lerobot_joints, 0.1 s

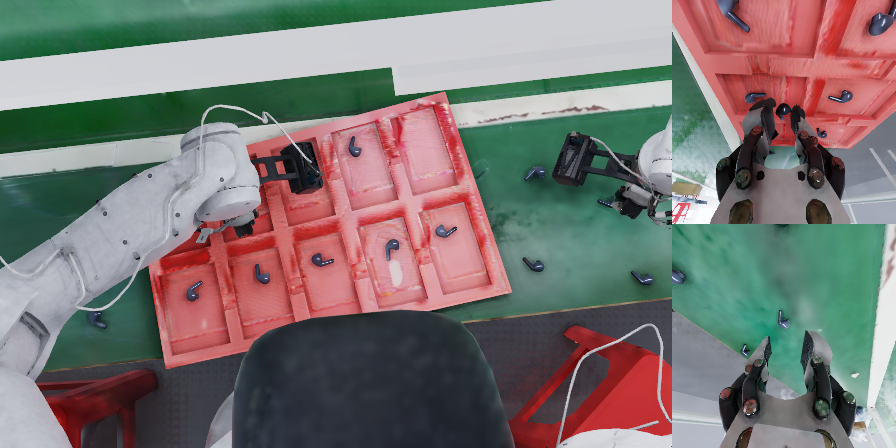R joints -66 -23 68 -94 -30 -47 85, 356 -450 61, 1 0 -100, 88 -48 1, 43. L joints 22 -61 -11 -91 28 -20 -84, 392 109 62, 0 0 -100, -98 -18 0, 19. Camera 163 -2 1221, 16 -2 -99, -12 -99 0
{"right_j1.pos": -66.3, "right_j2.pos": -23.3, "right_j3.pos": 67.7, "right_j4.pos": -94.2, "right_j5.pos": -30.0, "right_j6.pos": -47.2, "right_j7.pos": 84.6, "right_grip.pos": 36, "left_j1.pos": 21.7, "left_j2.pos": -61.0, "left_j3.pos": -10.6, "left_j4.pos": -90.8, "left_j5.pos": 27.9, "left_j6.pos": -20.0, "left_j7.pos": -83.8, "left_grip.pos": 16}

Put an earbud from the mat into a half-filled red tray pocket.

{"right_j1.pos": -65.9, "right_j2.pos": -23.3, "right_j3.pos": 63.6, "right_j4.pos": -92.7, "right_j5.pos": -33.5, "right_j6.pos": -46.7, "right_j7.pos": 79.4, "right_grip.pos": 35, "left_j1.pos": 19.9, "left_j2.pos": -61.1, "left_j3.pos": -6.4, "left_j4.pos": -89.6, "left_j5.pos": 27.2, "left_j6.pos": -19.5, "left_j7.pos": -80.2, "left_grip.pos": 10}
